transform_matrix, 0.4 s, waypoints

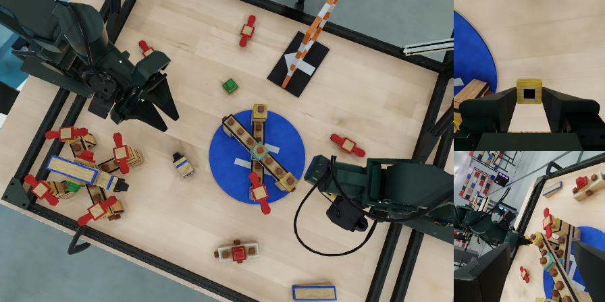R 73 -127 241, 36 88 -30, 39 -43 -81, 49. L 53 247 68, 7 -11 -99, 13 99 -10, 31. Camera 158 31 766, -14 -7 -99, -38 93 -1
right matrix: 0.848 0.391 0.358 0.073 -0.174 -0.433 0.885 -0.127 0.501 -0.812 -0.299 0.241; gripper: 0.049
left matrix: -0.989 0.132 0.067 0.053 0.124 0.986 -0.112 0.247 -0.080 -0.103 -0.991 0.068; gripper: 0.031

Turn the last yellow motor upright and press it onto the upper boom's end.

right matrix: 0.891 -0.137 0.432 0.070 -0.451 -0.165 0.877 -0.073 -0.049 -0.977 -0.209 0.244; gripper: 0.050
left matrix: -0.819 0.496 0.288 0.070 0.296 0.797 -0.527 0.173 -0.491 -0.346 -0.800 0.158; gripper: 0.020
